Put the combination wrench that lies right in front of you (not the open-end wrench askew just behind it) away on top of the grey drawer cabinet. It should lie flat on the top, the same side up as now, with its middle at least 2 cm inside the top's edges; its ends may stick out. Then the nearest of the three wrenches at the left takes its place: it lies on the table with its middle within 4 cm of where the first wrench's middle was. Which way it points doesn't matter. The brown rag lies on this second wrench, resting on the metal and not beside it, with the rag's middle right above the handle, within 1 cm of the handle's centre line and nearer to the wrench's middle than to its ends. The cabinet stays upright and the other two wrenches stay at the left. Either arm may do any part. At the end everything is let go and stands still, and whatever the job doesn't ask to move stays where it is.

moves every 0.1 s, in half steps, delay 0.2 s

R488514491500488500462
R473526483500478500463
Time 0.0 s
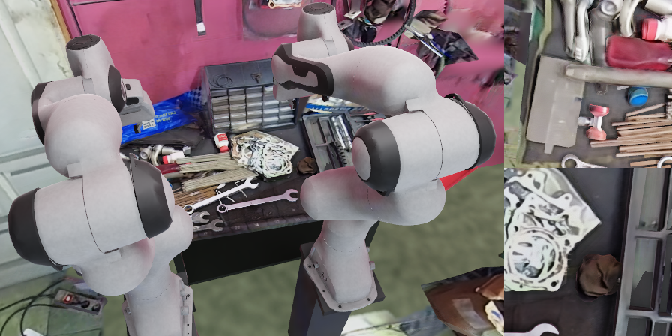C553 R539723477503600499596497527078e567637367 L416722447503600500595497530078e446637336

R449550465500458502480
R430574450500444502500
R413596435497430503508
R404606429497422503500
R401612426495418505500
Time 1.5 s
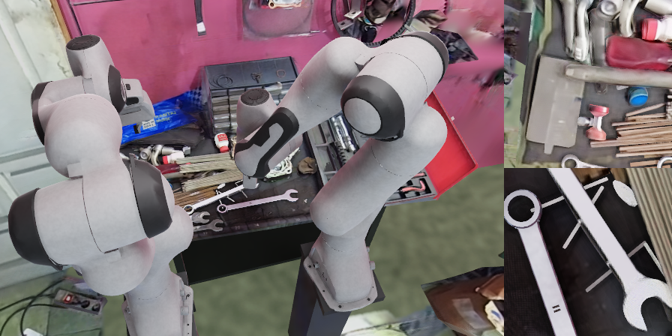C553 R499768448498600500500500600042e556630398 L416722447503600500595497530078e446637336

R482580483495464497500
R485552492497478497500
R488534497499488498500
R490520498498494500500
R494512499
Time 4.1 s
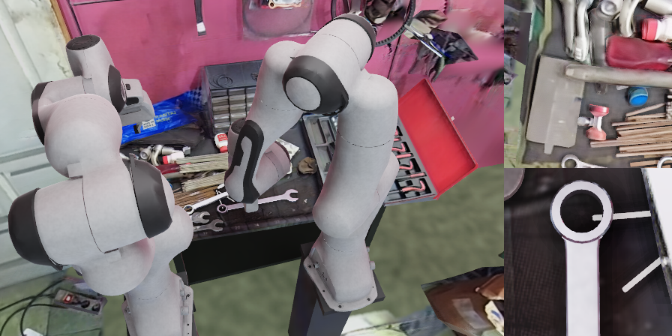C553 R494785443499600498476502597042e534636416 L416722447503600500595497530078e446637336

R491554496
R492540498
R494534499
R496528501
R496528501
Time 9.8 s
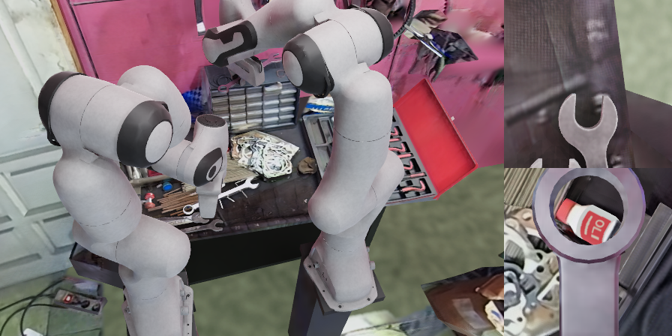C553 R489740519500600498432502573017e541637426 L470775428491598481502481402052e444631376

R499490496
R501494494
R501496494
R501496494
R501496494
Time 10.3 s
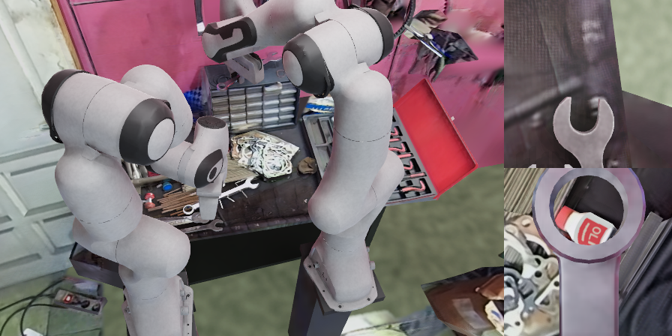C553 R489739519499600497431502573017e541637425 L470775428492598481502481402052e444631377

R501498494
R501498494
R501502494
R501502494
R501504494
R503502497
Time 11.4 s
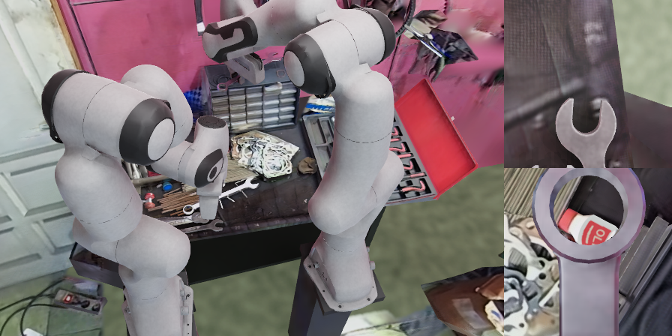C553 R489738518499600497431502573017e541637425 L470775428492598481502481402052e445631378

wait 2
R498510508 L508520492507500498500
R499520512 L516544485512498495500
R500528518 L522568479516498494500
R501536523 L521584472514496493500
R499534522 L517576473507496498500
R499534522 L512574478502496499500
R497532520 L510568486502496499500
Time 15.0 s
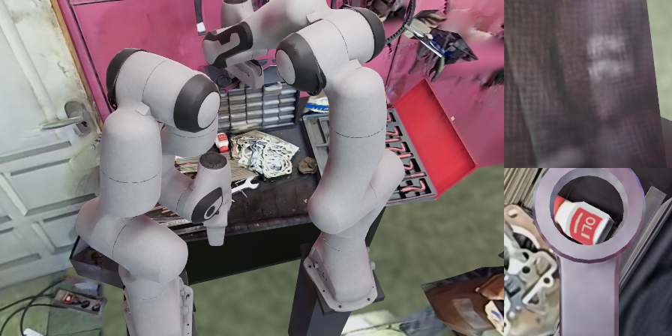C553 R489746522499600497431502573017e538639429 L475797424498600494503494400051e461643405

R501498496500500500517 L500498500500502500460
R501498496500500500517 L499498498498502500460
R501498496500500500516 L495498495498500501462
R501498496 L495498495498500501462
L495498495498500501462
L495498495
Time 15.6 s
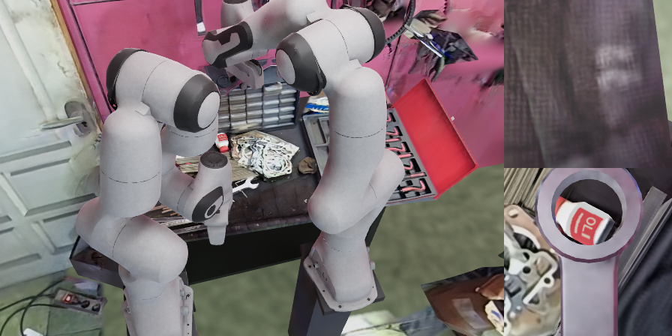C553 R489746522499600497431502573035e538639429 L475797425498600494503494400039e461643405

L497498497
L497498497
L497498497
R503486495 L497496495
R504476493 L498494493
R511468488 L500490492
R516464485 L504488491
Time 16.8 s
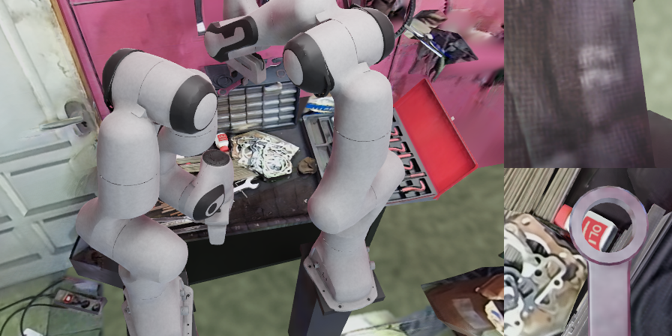C553 R491739519498600496432501573034e542637425 L477794424496600492502492400039e459640401

R554506480503508495500 L624460564505494497490
R552506482503510495500 L641482572503494497490
R552504482505514495500 L651500572500494498490
R550504481505516495540 L656514569
R549504483505516495540 L658524568
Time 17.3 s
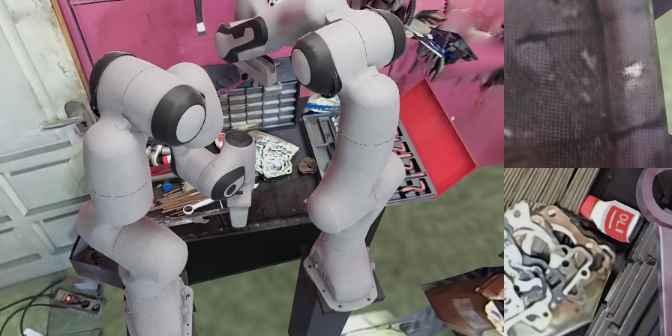C553 R500740516498600494435503576040e546635422 L498784436497600495504495400039e459638395

R547504483505516497531 L654534567498496500490
R549504483507516498509 L648538568
R549504483507516496500 L624552557
R549504483507518496500 L603566548498496500490
R548504481505518495500 L572572532
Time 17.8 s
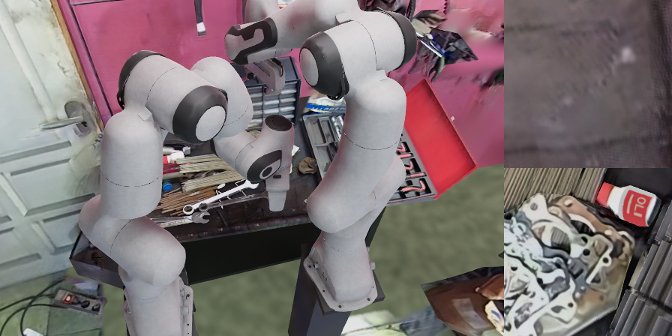C553 R507740513498600494441504581075e549633419 L520785446498600494505495400039e467644401

R547504483505518497500 L549572520
R547504483507516498500 L532562512
R549504483507516496500 L525550508
R549504483507516496500 L521536507
R547504483505518495500 L520526509505498497490
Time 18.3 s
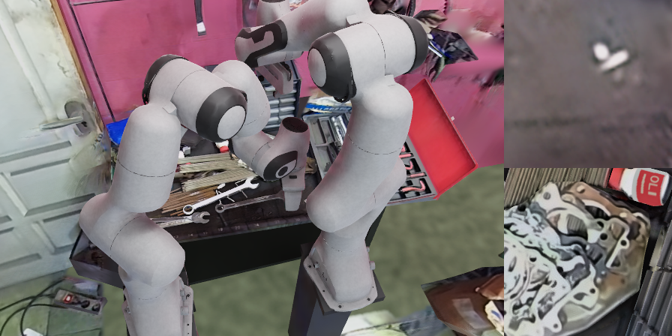C553 R515740510498600494450504586075e553632415 L527795449497600491506492401039e474652409

R547502483505518497500 L518518509507498498514
R547502483507518498500 L519514507507498498514
R547502483507516496500 L519498507507500498514
R547502483507516496500 L519482505505500497505
R547504483505516495500 L507452504
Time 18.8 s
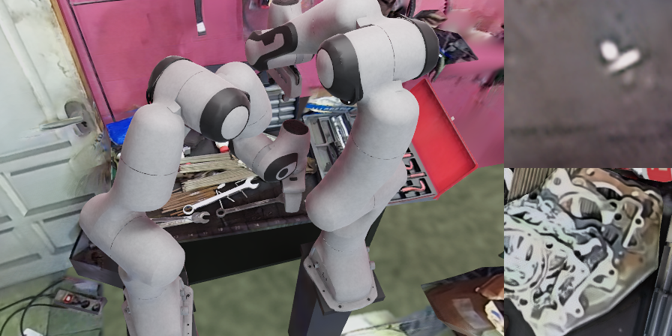C553 R521740508498600494457505590075e556631412 L527796449497600492507492401053e475652410

R547504483505518497500 L496426501
R562538464507514498500 L452408494
R576572445507508498500 L410402488
R562566449507506498500 L416428483
R540546463505502497500 L438456483
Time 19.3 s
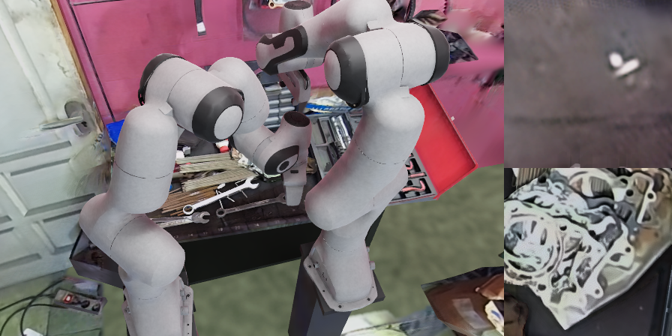C553 R530744504498600495465504594075e559631409 L524785451496600494507494400050e471648405

R519516482 L474482481
R507498498507498498500 L500498482
R505494503507498498500 L512506484
R506496501507498498500 L513506491
R506500499 L506506499
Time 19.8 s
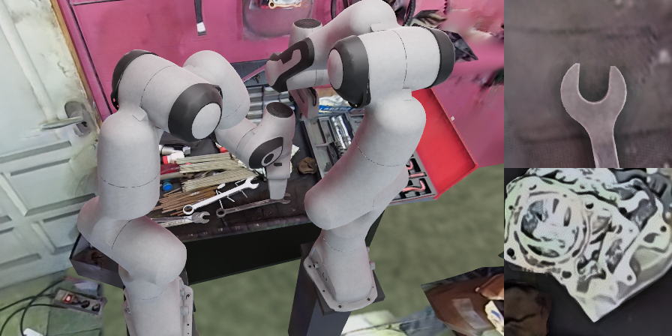C553 R534750499499600495466505594075e560631408 L516779449496600494507494400050e463641399

R505502497 L501506504
R505502497 L501506506
L499506506
L501506504
L501504502
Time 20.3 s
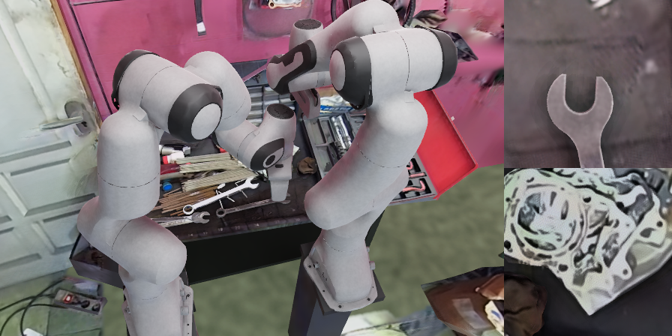C553 R535750499500600497466503594075e561630407 L516780449498600494507494400050e463641399

hold
hold
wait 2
L457474500
L413452495
R516532483 L370428493
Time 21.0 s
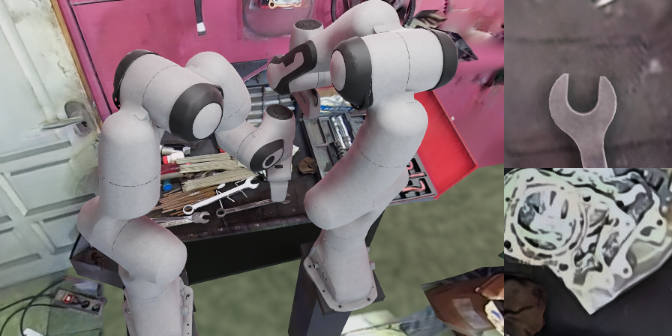C553 R535750499500600497466503594075e561630407 L516780449498600493507494400050e462640398

R535564465 L341408485
R549596450 L330394479
R558616442 L332390473
R556622448 L338390472
R554624458 L344394474
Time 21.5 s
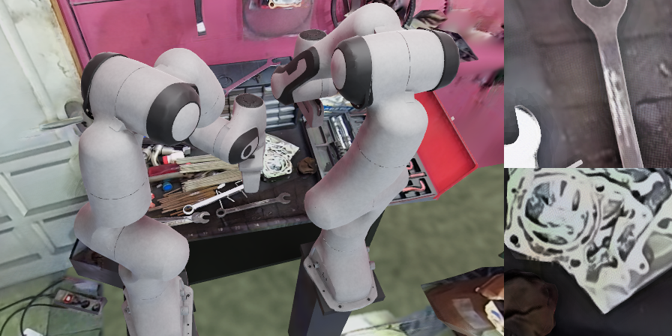C553 R541760492499600499467501594075e560631410 L489767451498600493506493400050e449634385

R545616468 L357402477
R539612477495498497500 L369410482
R533600483495498497500 L389424483
R526590488495498497500 L403434484
R520574493497498497500 L423450485
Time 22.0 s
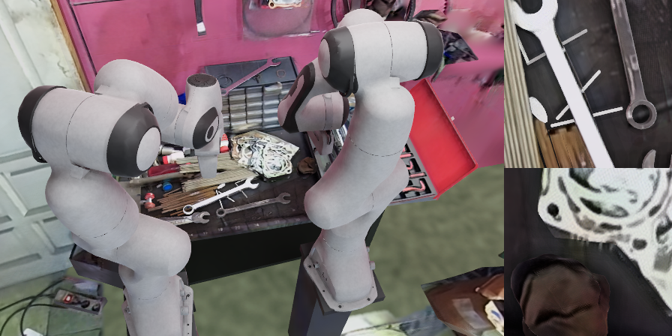C553 R547775484498600498467501594075e556633418 L467753451500600494507494400050e438630366

R516564494 L440462485
R513546499 L459476484
R512534503 L473486483
R509524506 L482492481
R506520508 L486494482499502506500
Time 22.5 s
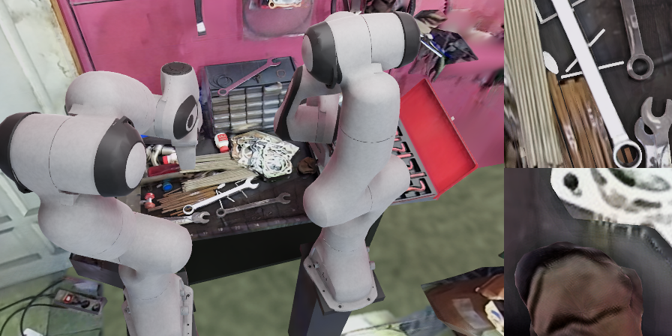C553 R549783482499600498467501594075e551636427 L458747451500600495507494400050e435631357

R506520508 L486494482
R506520508 L489492485
R506520508 L492492490
R504516509 L496494493
R502512509 L499498498
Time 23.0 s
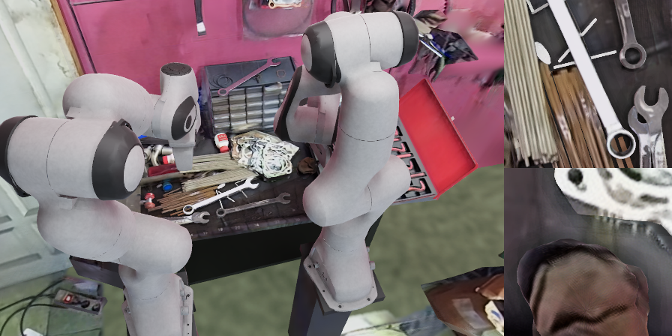C553 R549784482499600498467502594075e550636429 L456746449498600494506494400050e434631356

R499506506
L503502503
R498496500 L503502503
R499494498 L503502503
R499494498 L503502503
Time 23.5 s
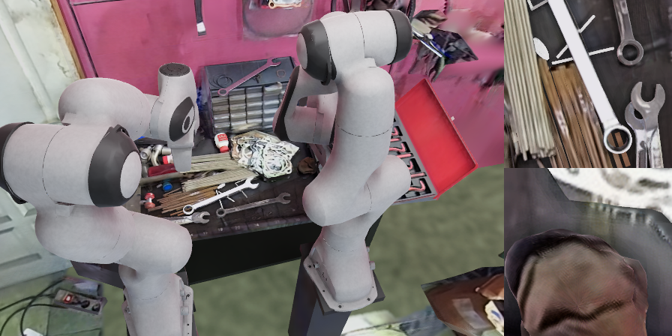C553 R550787483500600497466503594075e549638432 L456745449498600494507494400050e433631354

R499494498 L503502503
R499494498 L503502503
R499494498 L503502503
R499494498 L503502503
R499494498 L503502503
R499494498 L503502503
R486504490 L503502503
R473514483 L503502503
R468528478 L503502503
R471540474 L501502504
R487542478 L501500504
R499546485497498495500 L501500504
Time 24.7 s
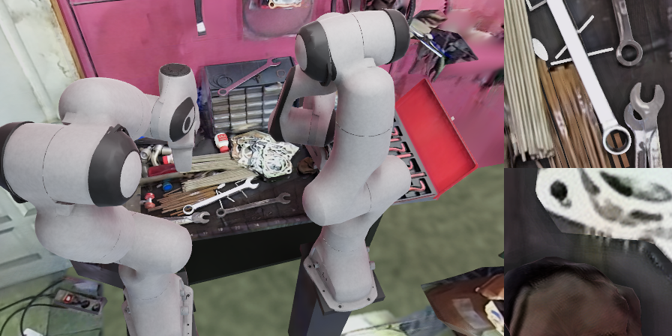C553 R544787482498600498467501594075e548639433 L456746449498600494507494400050e433631354

R506548491497498495500
R507548496
R506546499
R504544501
R503542505
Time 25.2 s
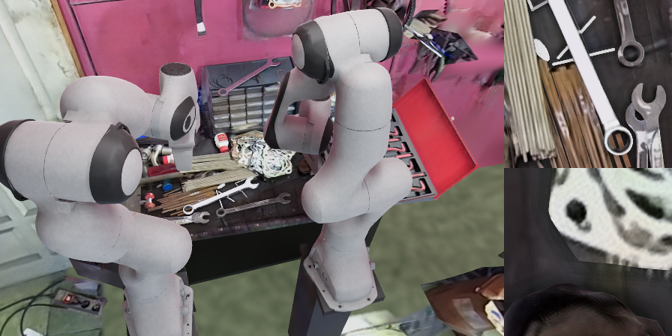C553 R544792479499600498466501594075e547641437 L456746449498600494507494400050e434631355

R501542506
R501536506
R499534506
R499532506
R499528506
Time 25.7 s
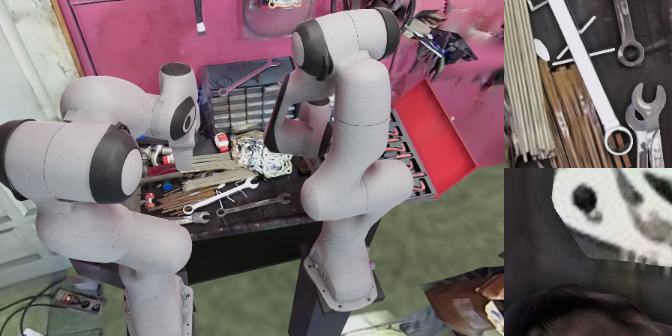C553 R545795479499600498466502594075e547643441 L456746449498600494507494400050e434631355

R499526506
R501524506
R501522506
R501520506
R501516504
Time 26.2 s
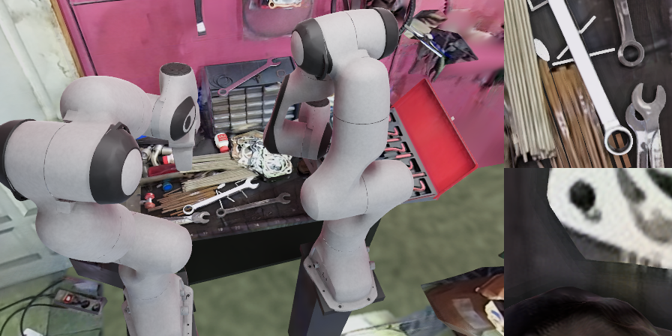C553 R544797479500600498466502594075e547645443 L456746449498600494507494400050e434631355

R500510502
hold
hold
R500496500
R500496500
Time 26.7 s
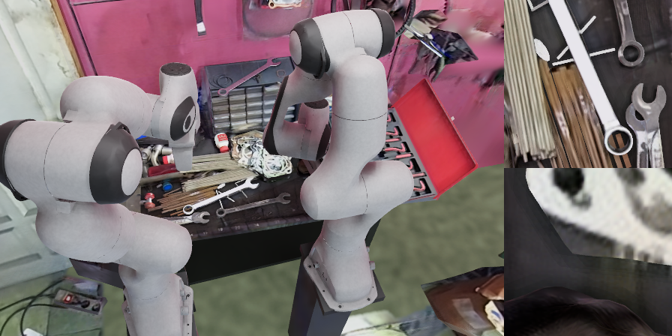C553 R544799480500600497466503594075e546647446 L456746449498600494507494400050e434631355

R500496500
R500496500
R500496498
R500496498
R500496498
R500496498
R500498498
R500500498
R500500498500500500495
R500500500500500500495
R499500498500500500495
R498500500500500500494
R499500498500500500495
R500500498500500500495
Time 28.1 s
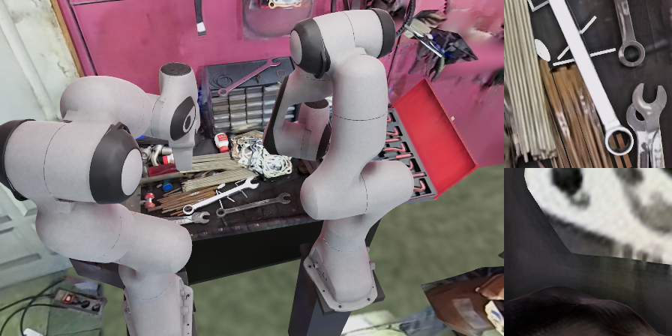C553 R544799480500600497466503594068e546647446 L456746449498600494507494400050e434631355

R499484498500500500507
R497468497
R485440492
R475412486
R449412467
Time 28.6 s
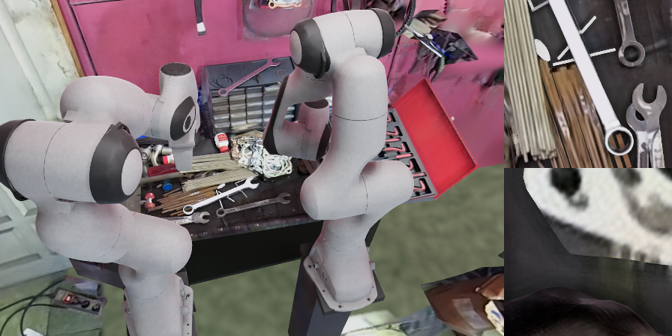C553 R545798480500600497466503594068e546645443 L456746449498600494507494400050e434631355

R427420445
R416440430499504504500
R418462422
R424476424
R425486428498504500500
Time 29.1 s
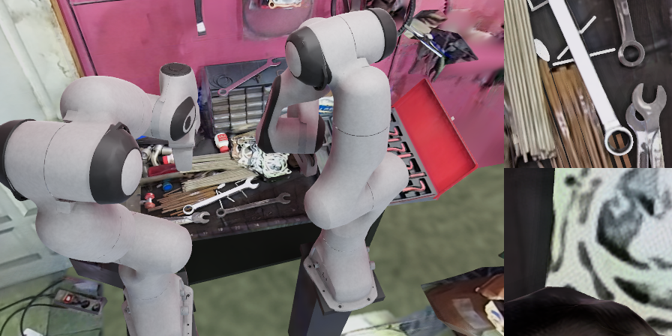C553 R531787474499600497466502594068e542638429 L456746449498600494507494400050e434631355

R423488429
R418490432500504500500
R418488432
R420488433502504500500
R422488433502506500500
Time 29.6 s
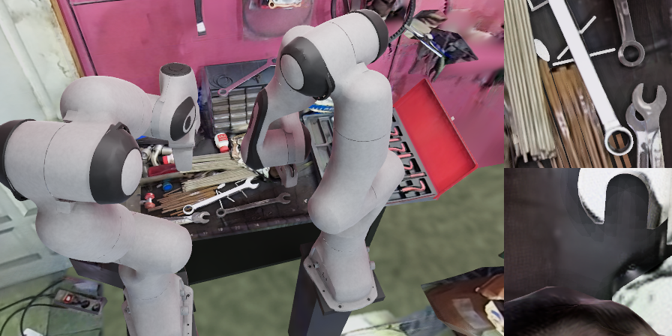C553 R517788464500600496467504594068e538637424 L456746449498600494507494400050e434631355

R423488436502506500500
R424490434
R423492436
R431494444
R449506448
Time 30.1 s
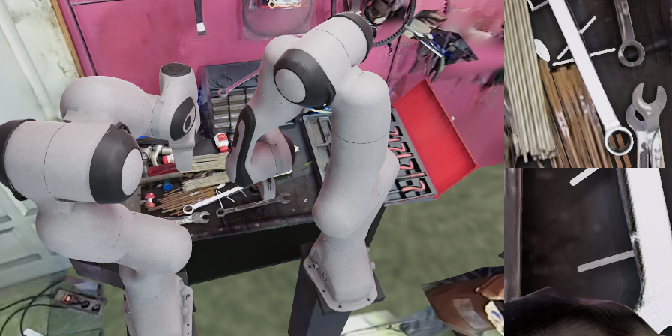C553 R503787453500600496470504595068e533637419 L456746449498600494507494400050e434631355

R464516456
R477524461
R496534468
R506538475500506498500
R515538483499506498500
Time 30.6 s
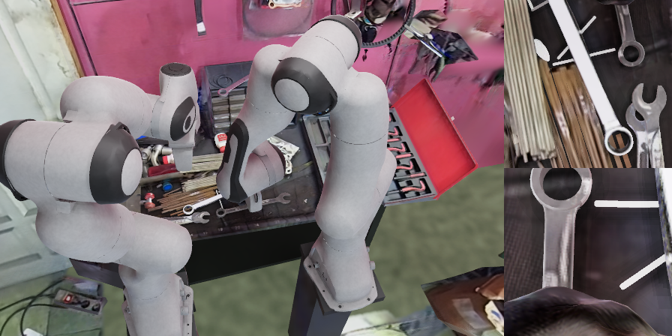C553 R495789444498600497468502595068e529638418 L456746449498600494507494400050e434631355

R515530489499506498500
R512526493e471518518
R507526496e471520516
R501526496
R495524497
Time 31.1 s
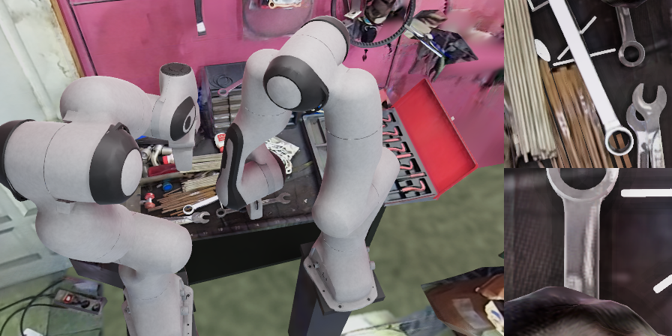C553 R497792442499600496471503596068e526640421 L456746449498600494507494400050e434631355

R494526501
R495526503
R497522505
R497518503
R495516503
